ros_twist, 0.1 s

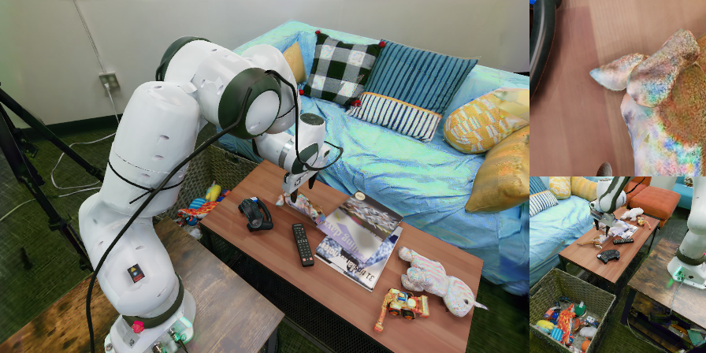R 567 -38 573, 0 1 -100, 99 -12 0, 86. Camera -38 -350 1382, 53 43 -73, 63 -78 0

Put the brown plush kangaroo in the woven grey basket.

twist: {linear: {x: -0.001, y: 0.000, z: -0.096}, angular: {x: 0.00, y: 0.00, z: 0.00}}
gripper: {position: 0.086}
